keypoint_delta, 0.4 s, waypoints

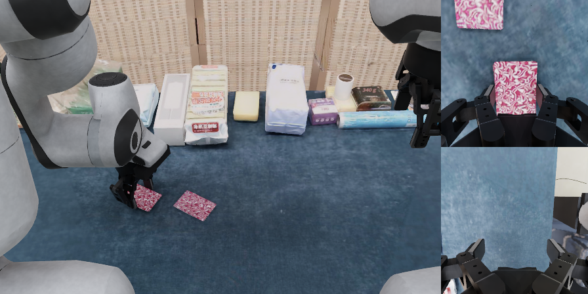R 288 425 487, 1 100 0, -4 0 -100, 85. L -220 730 611, 0 100 0, -49 0 -87, 54. Camera 748, -3 69 72, 100 4 0

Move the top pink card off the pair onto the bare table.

L500500500493500487507500513
